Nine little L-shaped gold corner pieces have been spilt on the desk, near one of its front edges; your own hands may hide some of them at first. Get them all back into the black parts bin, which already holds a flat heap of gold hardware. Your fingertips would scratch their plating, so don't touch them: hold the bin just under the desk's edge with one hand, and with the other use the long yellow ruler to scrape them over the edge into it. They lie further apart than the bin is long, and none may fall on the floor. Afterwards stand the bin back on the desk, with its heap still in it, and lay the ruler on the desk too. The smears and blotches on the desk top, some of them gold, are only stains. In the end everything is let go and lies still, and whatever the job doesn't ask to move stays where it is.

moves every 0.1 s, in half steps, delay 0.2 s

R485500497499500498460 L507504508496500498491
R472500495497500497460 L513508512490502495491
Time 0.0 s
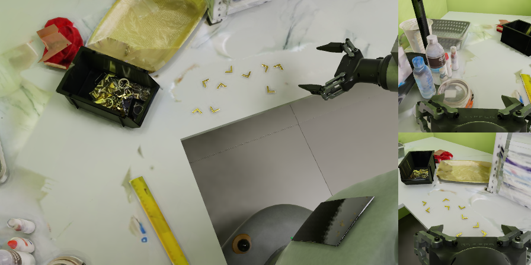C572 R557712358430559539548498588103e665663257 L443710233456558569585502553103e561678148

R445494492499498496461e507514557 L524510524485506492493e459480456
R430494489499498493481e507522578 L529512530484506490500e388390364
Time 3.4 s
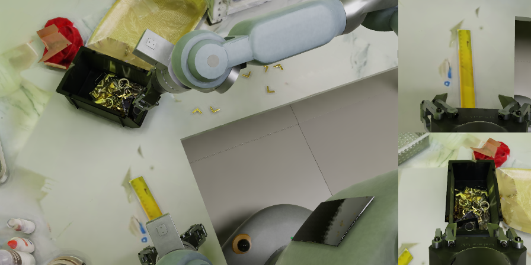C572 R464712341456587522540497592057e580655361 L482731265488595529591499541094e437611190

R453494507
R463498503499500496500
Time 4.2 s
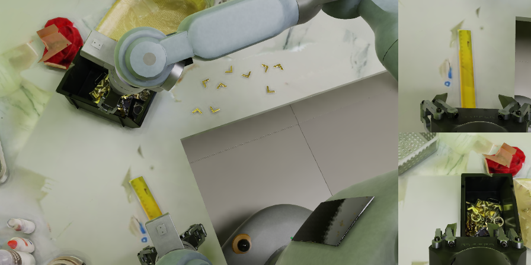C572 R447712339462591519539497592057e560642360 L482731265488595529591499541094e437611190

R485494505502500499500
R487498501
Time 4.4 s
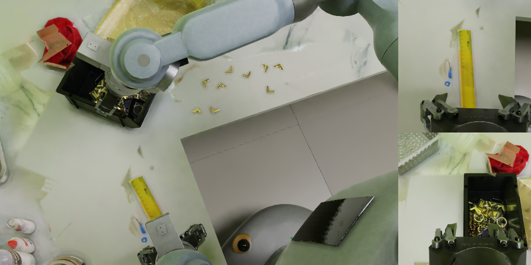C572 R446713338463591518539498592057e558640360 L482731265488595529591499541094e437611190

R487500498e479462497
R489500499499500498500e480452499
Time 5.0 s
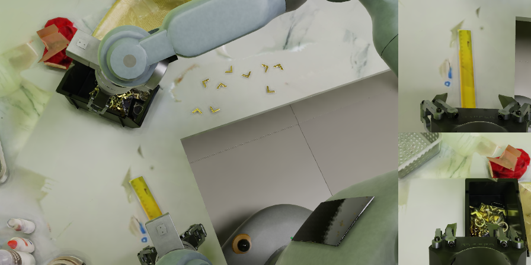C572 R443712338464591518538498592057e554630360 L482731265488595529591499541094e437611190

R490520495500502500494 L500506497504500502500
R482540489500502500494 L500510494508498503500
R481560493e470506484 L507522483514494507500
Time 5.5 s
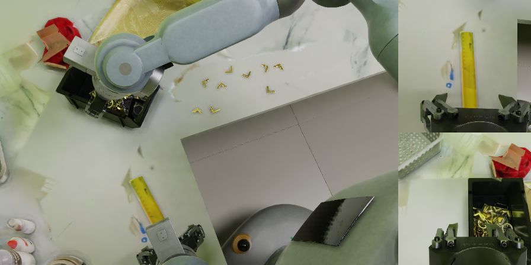C572 R440717336463591517539498592052e551632358 L480732265484593534591500542094e437613189

R486528512 L514522480510496502500
R488530508 L508518488512498505500
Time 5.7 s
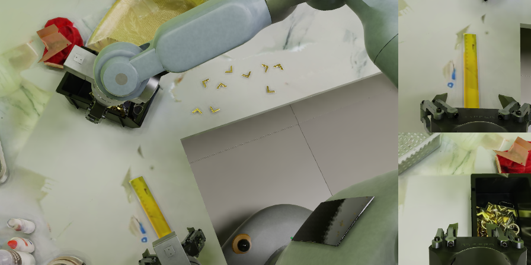C572 R439723337464592517539498592051e548632357 L481735263480589540589500545094e437618188

R492534507e482492489 L507520483510496505500
R493526504e481482490 L505518488507496502500
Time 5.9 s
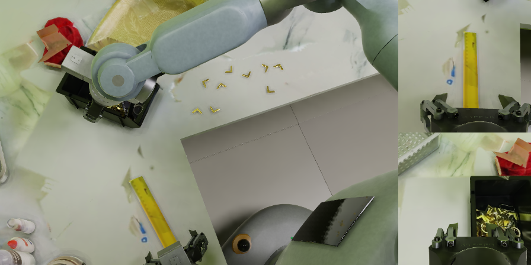C572 R437725338464591518539498592051e547633356 L481736262478587544589500546094e437621187

R492516507 L503514492504498502500
R495508507 L502508496
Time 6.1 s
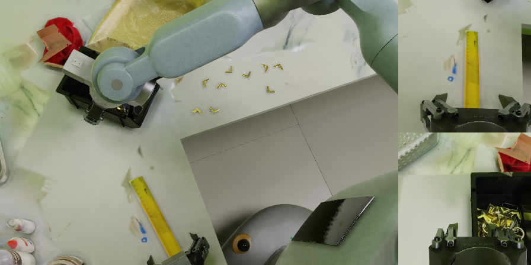C572 R436729338464592517539498592051e546632355 L482738261475585547588499547094e437624187

R498504504 L503508497
Re492480497 L503510500
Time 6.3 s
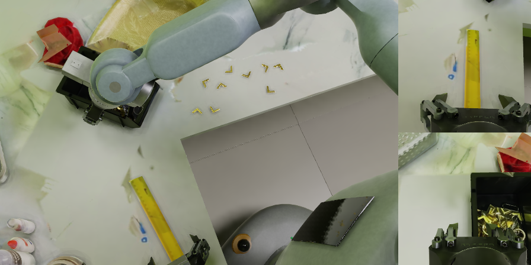C572 R436730338464592518539498592051e544631354 L482739260474584547588499548094e437626187

Re492476497 L501512502503500500500e497502527
R500496503 L501512502e495502531
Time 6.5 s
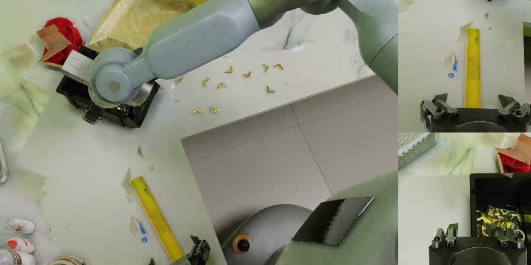C572 R436730338464592518539498592051e544631354 L482740260474584547588500548094e437626188

L502512499
L500508500
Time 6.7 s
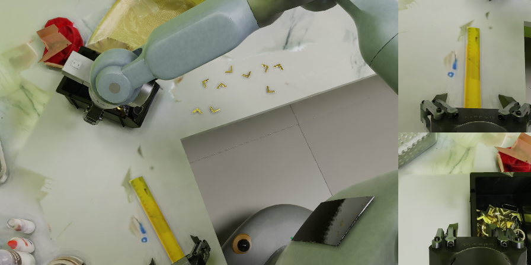C572 R435730339464592518539497592051e543629354 L482741260474584548587499549094e437627190

L503504500
Re493482498 Le498500513
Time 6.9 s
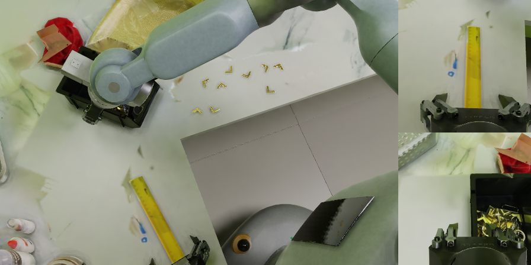C572 R435730339464591518539497592051e543629354 L482742260474584548587499549094e437627192

Re495484497 Le498498513
hold
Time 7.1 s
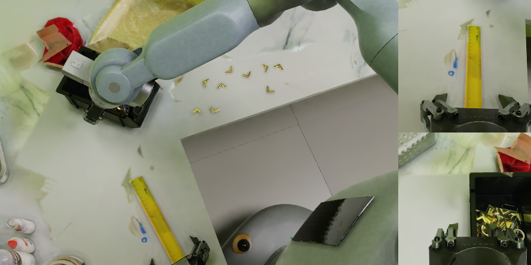C572 R436730339464592518539497592051e543628354 L482742260474584548587499549094e437627192

hold
hold
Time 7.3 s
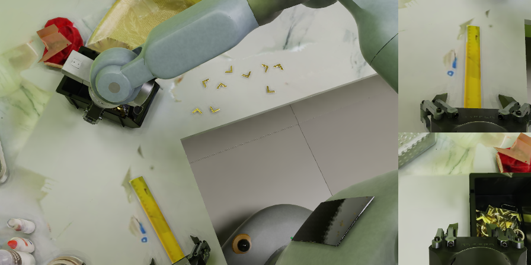C572 R436730339464592518539497592051e543627354 L482742260474584548587499549094e436627193

R500502500500500500460 L500500500500502500460
R500502500500500500460 L500500500500500500460
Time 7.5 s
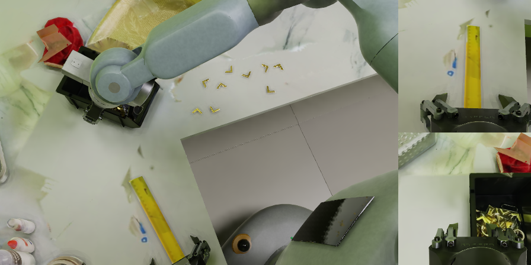C572 R436730339464592518539497592051e543627354 L482742260474584548587499549094e436627193

R500500500500500500460 L500500500501500502460
R498498501500500500479 L501500502500500500460
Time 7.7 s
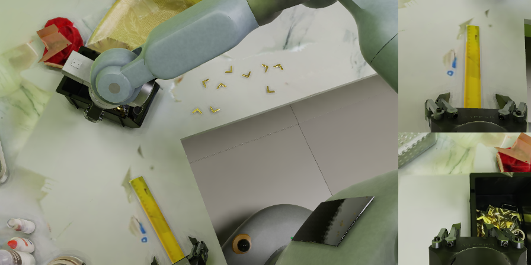C572 R436730339464592518539497592031e543627354 L482742260474584548588499548075e436627193

R500498500500500500491 L502502499500500500460
R500498500500500500491 L497502497498500501460
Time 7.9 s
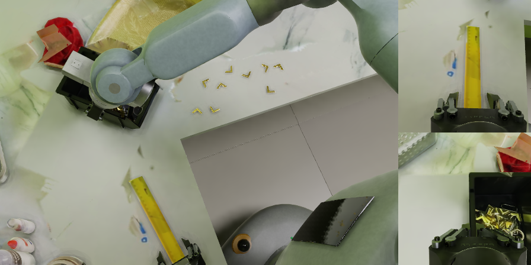C572 R436730339464592518539497592010e543627354 L482742260474583549588499548048e436627193

R498500501500500500491 L499502496498500501469
L500502497500500500469
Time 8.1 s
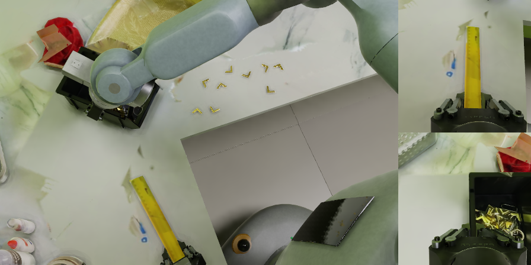C572 R436730339464592518539497592010e543627354 L482742260474583549588499548031e436627193

L500502497500500500469
hold
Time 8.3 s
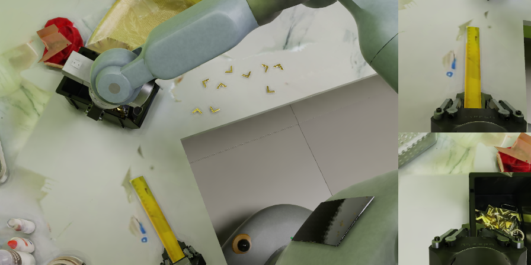C572 R436730338464592518539497592010e543627354 L482742260474583549588499548031e436627193

hold
hold
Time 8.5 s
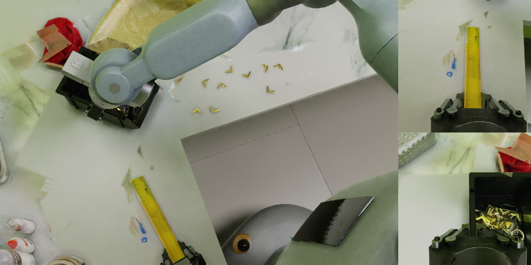C572 R436730339464592518539497592010e543627354 L482742260474583549588499548031e436627193

hold
R506488498
R510476496
R523456490500496500491
R534444487501492502491 Le497494515
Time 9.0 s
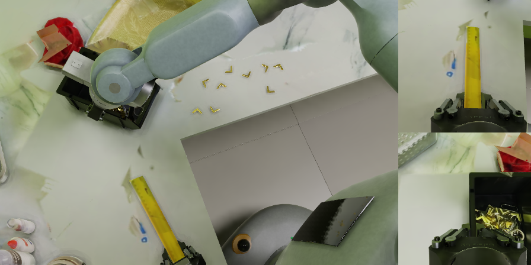C572 R437729338464592518539498592010e543626354 L482742260474583549588499548031e436627193

R550458478501486502491 Le497492518
R563480469500484500491e546464526 L499502498
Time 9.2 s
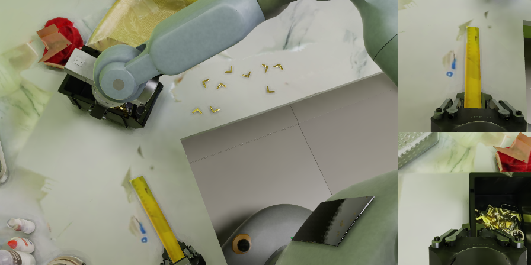C572 R439725337464592517538498593010e546624356 L482742260474583549588499548031e436627194

R563494469500484500491e541466520
R563496472500484500491 L497498500
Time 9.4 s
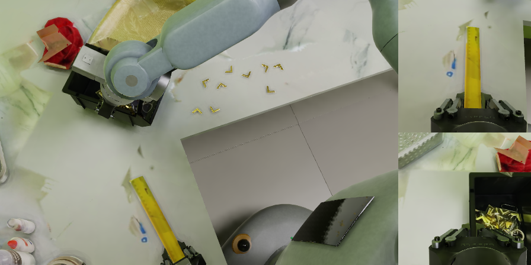C572 R445722335463592516533497594010e550620358 L482742260474583549588499548031e436626195

R564498473501482502491 L497494503
R569500472500482500491 L497490505
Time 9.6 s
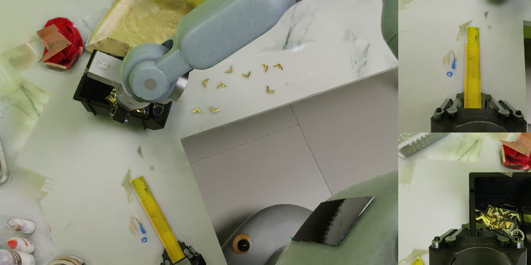C572 R451721332463592513528498596010e555617361 L482742260474583549588499548031e436626196

R543498479500490500491 L500492506
R541498480500488500491e524472506 L501488510
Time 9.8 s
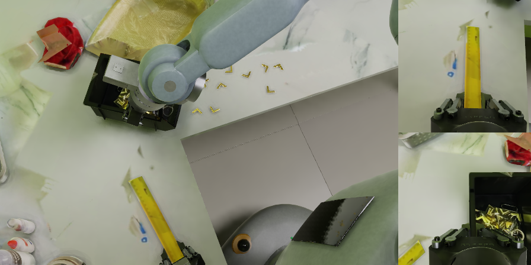C572 R458722330462592511522497597010e559616363 L482742260474584548588500548031e436625196

R554496477501484502491e533468508 L502484511
R570498474501484502491 L502482514
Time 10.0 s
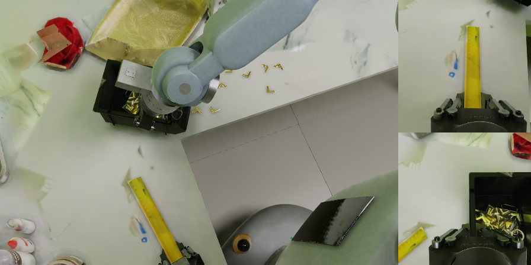C572 R462722327462592509518498598010e563615364 L481742260473584548588500548031e436625195

R543500479498490501491 L502486511e498486504
R543500479498488501491 L501486513502504499490e500484503
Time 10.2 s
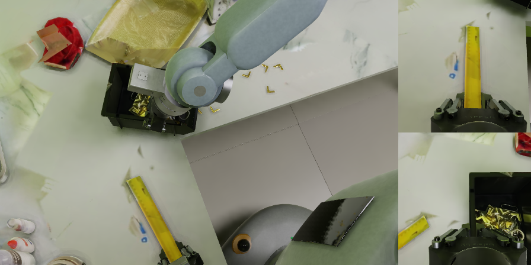C572 R468722326461592508513497599010e566612365 L481741260473584548588500548031e436624195

R554498480501484502491e534474505 L502484511
R573502471500484500491e539470506 L499482514
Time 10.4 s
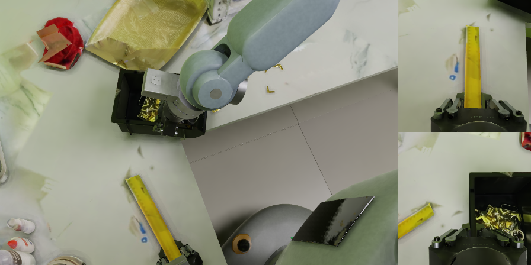C572 R473722323460592505509498600010e570611366 L481740261474584548588500548031e436623195

R543498479500490500491 L504488510
R542498482500490500491 L500486521503506500490
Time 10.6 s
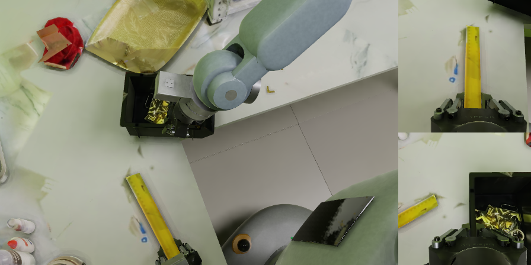C572 R479722321460592503503498600010e573609366 L480739262474584548588500547031e436621195

R554496477501484502491 L498484528504512502490
R572500470500482500491 L493482535504514502490
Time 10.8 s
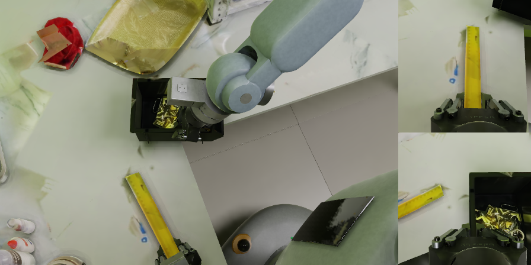C572 R483723319460592502500498600010e576608367 L480738262475584548589500547031e436620195

R543500476500490500491e517478498 L494490524501508502490
R543500479500490500491e516474497 L489490533503512503490
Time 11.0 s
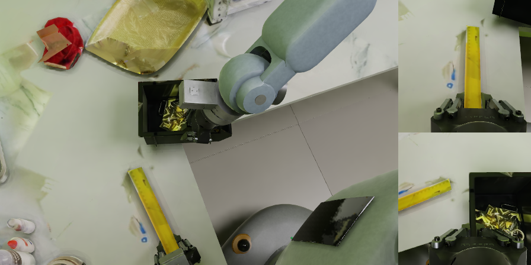C572 R489723317460592500494497600010e580607367 L480737265477584549590500543031e436618195

R554496477501484502491 L490490546503520503490
R572500470497482500491 L481486554504524505490
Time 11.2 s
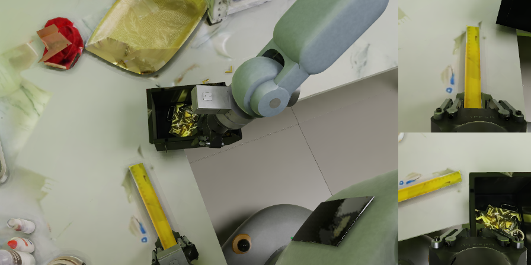C572 R494723315460592499490497600010e582605367 L479737267478584550592501539031e436616196

R544500478497490500491 L487488537504514502490e502482496
R542500482500490500491e519484497 L486490536503514503490e502484496
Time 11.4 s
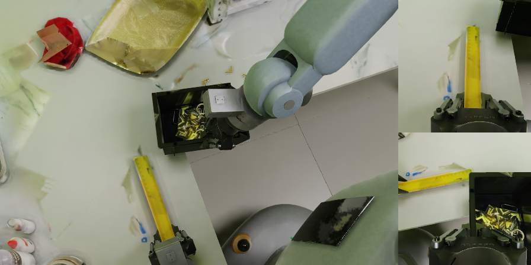C572 R500723313460592496484497599010e586604367 L478736271481584552595501532031e436613197

R554498477501486502491e529480496 L490490546503522503490
R570500468500484500491 L480484560505526506490
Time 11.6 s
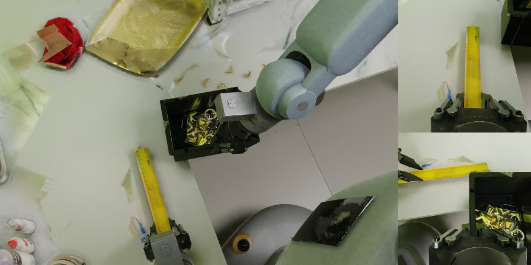C572 R504723311461592494481498598010e589603368 L477736274484583553596502527031e436611197

R543498476498490501491 L484488540504516505490
R541506477498490501491 L486488542503516503490
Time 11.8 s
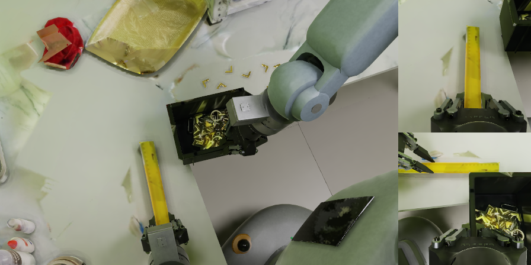C572 R510723309461592493475497597010e592602367 L476735278487583554598502519031e437609197

R551514477501486502491e517494498 L489488555503526503490
R557516471499488498491e511490498 L480486557504524505490
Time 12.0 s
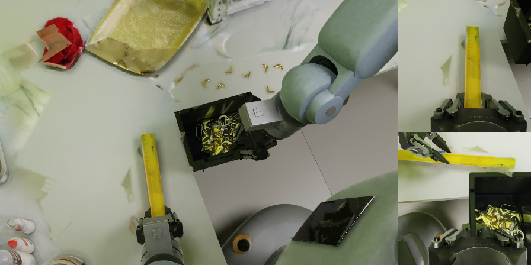C572 R515724307461592491472497596010e595602367 L475735281490583555599503513031e437607199

R539532474499494498491 L483488560504524505490
R524552479 L491490569504528505490e502490530
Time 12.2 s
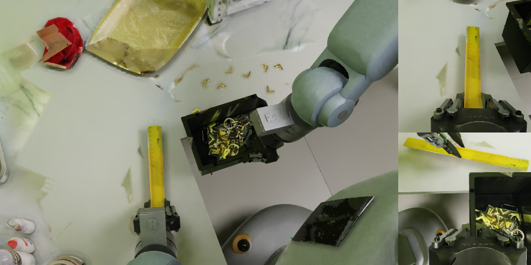C572 R520726304462592490467497594010e597602367 L474734286494583556600504504031e437605201

R524554482 L488488563504524505490e501494526
R518556487 L494494563504522505490
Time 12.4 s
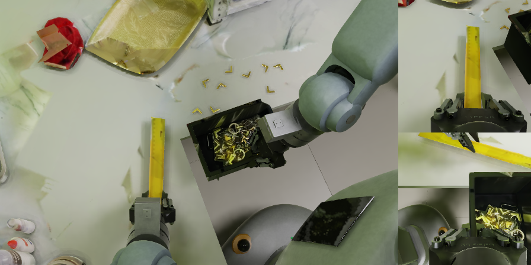C572 R523729302461592489466497594010e596603367 L473734292499582557600505495031e438603204

R508564491 L502496572502528506490
R508560493e484556506 L504496568502526506490
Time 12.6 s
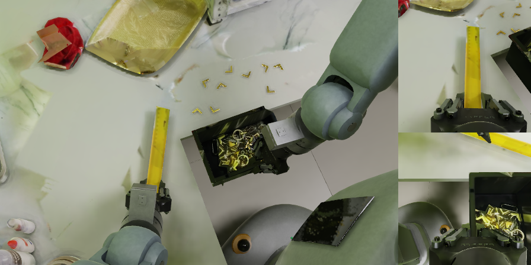C572 R526735301462592489466498594010e592607368 L472733298502582557599506487031e438602207

R506558498e493556504 L502496567504522505490
R500562500 L509500572503526503490
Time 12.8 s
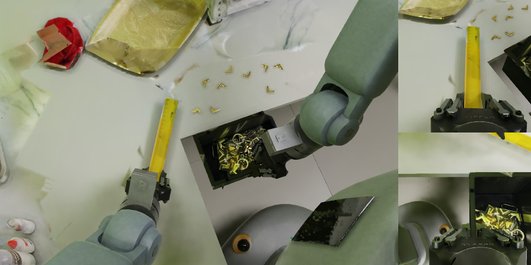C572 R526741300462592489466498594010e589612369 L473733304507582557597508477031e438602213

R500562500 L509498574503526503490
R498560501 L505498575502524506490e507512547
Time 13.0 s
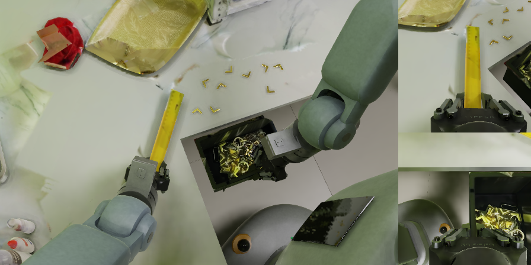C572 R527747300462592488466498594010e588618369 L474734310511582557595509469031e439602218

R496560501 L507500576502526506490e509516547
R497558503e495550497 L510500573503524503490
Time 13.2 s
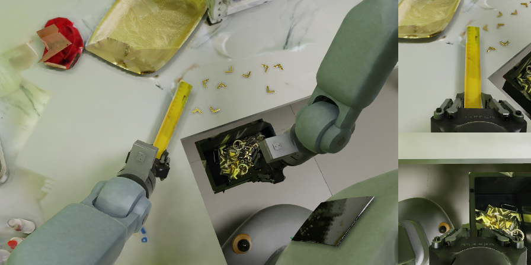C572 R527753300462592488466498594010e585622369 L475734317515582556591510461031e440602224

R492540509e506534498 L508500573503524503490
R489526518 L507498576503526503490
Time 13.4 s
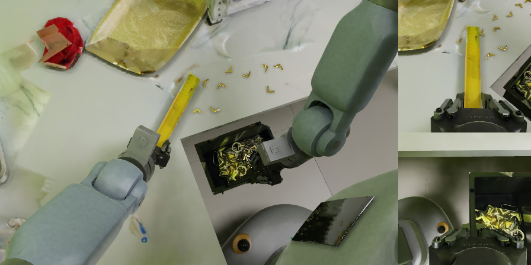C572 R527759300462592489466497594010e583627369 L476735324519582554587511453031e441604229

R484516522 L506496574504524505490
R481508527 L505498575504524505490
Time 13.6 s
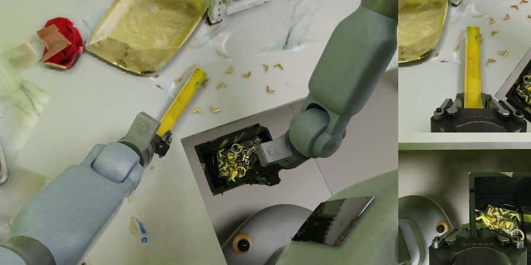C572 R526763301463592488466498594010e584630368 L478735331523582552583512445031e443605235

R480500528 L509500572503526503490e515534542
R478494532 L505498570503522503490e510538533
